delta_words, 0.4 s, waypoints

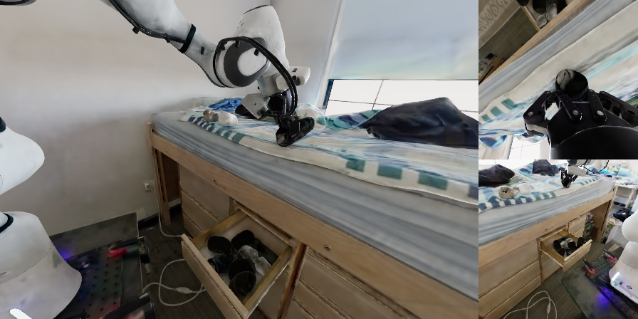R 178 133 537, 43 87 24, -25 -14 96, 48. Camera 120, 2 39 92, 100 -6 0

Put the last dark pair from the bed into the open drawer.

R left 16 up 78 near 14 tipleft 1 close 40
